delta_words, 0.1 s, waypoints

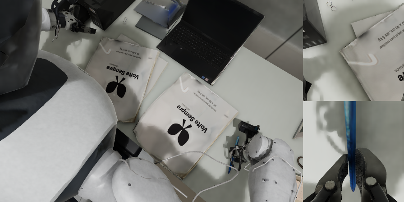R 366 807 17, 0 100 1, 92 0 -39, 9. L -275 634 574, 65 57 50, 61 -1 -79, 120. Camera 843, 0 95 31, 100 0 0

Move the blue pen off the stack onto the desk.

R down 18 near 2 ccw 1 close 9
